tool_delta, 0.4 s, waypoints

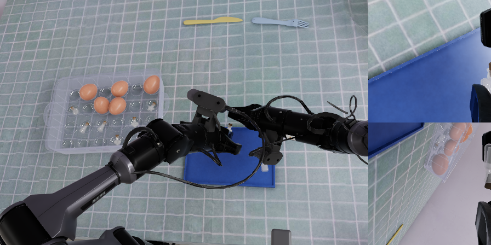R -42 737 333, -85 33 42, -44 -87 -21, 0. L -66 752 291, 41 85 34, 83 -19 -52, 14. Camera 863, -19 90 39, 98 21 0

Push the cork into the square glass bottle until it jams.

R505499501500500501500 L500500500500500500494
